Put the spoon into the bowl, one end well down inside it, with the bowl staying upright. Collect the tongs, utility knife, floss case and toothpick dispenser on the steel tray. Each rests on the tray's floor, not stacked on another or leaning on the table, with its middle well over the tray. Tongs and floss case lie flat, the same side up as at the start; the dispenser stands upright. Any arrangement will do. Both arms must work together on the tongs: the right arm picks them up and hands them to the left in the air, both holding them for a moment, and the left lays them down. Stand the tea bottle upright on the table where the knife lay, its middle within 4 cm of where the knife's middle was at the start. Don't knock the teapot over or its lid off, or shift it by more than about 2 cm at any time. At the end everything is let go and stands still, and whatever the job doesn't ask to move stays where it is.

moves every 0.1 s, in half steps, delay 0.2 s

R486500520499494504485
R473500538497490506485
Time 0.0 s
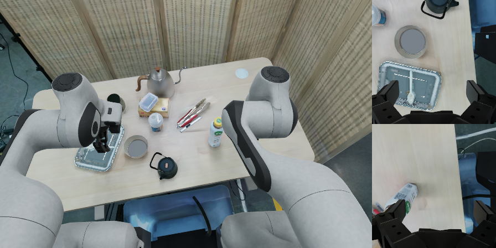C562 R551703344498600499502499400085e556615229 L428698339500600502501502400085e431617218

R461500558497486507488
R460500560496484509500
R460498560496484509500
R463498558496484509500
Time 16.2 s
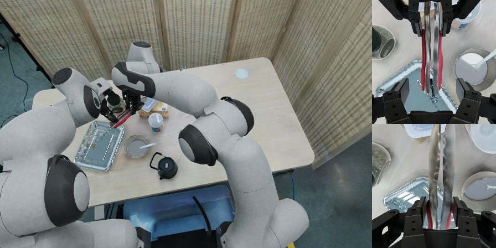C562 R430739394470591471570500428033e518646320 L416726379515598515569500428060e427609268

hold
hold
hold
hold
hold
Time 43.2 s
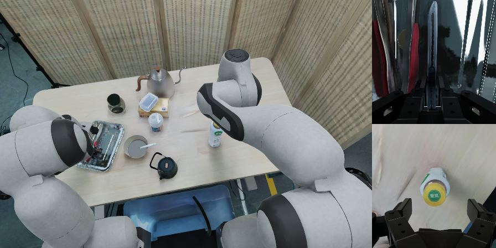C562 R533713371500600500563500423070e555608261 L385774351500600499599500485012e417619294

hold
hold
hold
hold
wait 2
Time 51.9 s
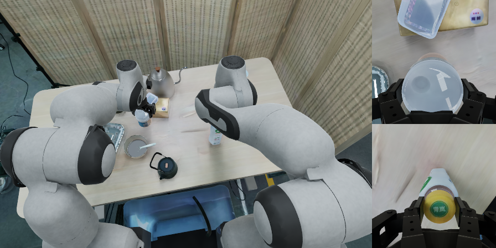C562 R532720371500600500563500423037e554608264 L444744390500600499598500482068e433617292

L435500486
R483500515 L439498487
R468500531 L439498487
R451500546 L437498486
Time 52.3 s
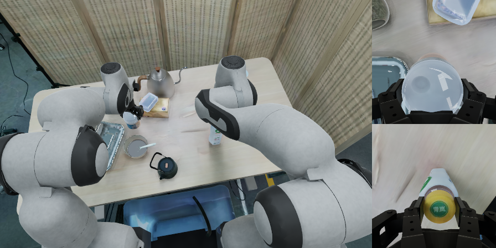C562 R531720371500600500563500423037e553608266 L429744387500600499598500482068e430616289

R448502547 L435500486
R451500546 L437498488
R451500546 L437500488
R450502548 L439502487
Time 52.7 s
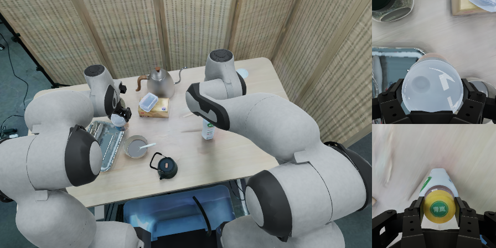C562 R522720379500600500563500423037e551609273 L417744385500600499598500482068e427615288

R450502548 L439506487
R450500548 L449526488
R453500544 L463542493
R472500527 L482538499
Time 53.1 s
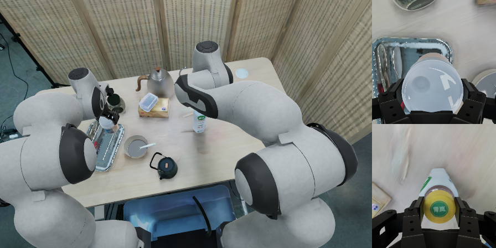C562 R512720388499600500563501423037e547611283 L404745382500600499598500482068e424615287

R480510521 L495532503
R484514519 L499526504
R477518524 L500534502
R480514521 L500534502
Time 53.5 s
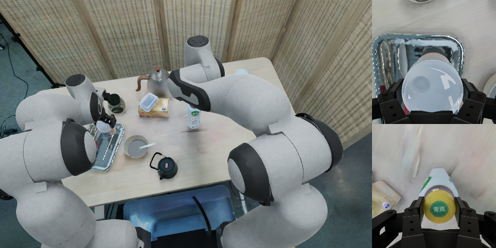C562 R506721393499600500563500423037e545614289 L400752381500600500598500482068e423617291

R492514511 L500520502
R499514506 L500514502
R499518504 L500516502
R499520504 L502518502
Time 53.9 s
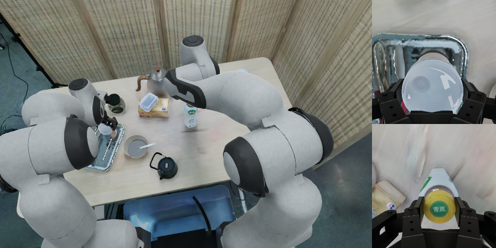C562 R502724396500600500563500423037e543615293 L400758381500600499598500482068e423619296

R500518502 L502516502
R500516502 L500514502
R500512502 L500510502
R500506502 L500504502
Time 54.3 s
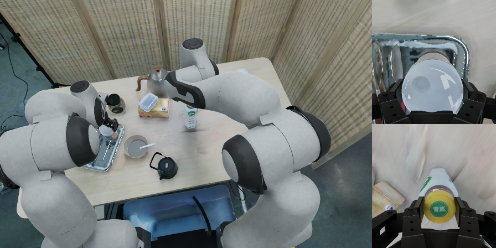C562 R502727396500600500563500423037e543616295 L400761381500600499598500482068e422620297

hold
hold
hold
hold
hold
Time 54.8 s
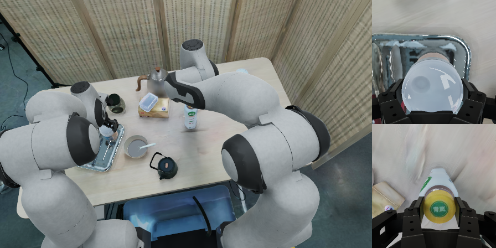C562 R502727397500600500563500423037e543616295 L400761381500600500598500482068e422621298

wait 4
R500502502500500500533 L500500500500500500517
R500500500500500500533 L500500500500500500517
R500498500500500500533 L500498500500500500517
R500494500500500500525 L500494500500500500511
